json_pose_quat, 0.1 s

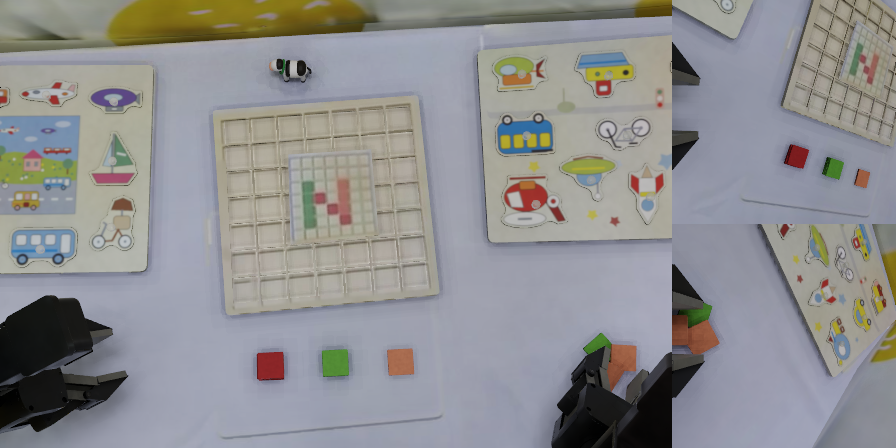R 187 -267 37, 57 -39 -72, -56 -83 0, 34. L 219 220 71, 17 -48 -86, -94 -34 0, 35. Camera 158 5 837, 23 -1 -97, -4 -100 0
{"right": {"position": [0.187, -0.267, 0.037], "rotation": [0.109, 0.887, -0.274, 0.356], "gripper": 0.034}, "left": {"position": [0.219, 0.220, 0.071], "rotation": [0.150, 0.790, -0.553, 0.215], "gripper": 0.035}}

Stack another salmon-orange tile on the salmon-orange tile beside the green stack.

{"right": {"position": [0.187, -0.266, 0.025], "rotation": [0.110, 0.883, -0.274, 0.364], "gripper": 0.035}, "left": {"rotation": [0.150, 0.790, -0.554, 0.215]}}
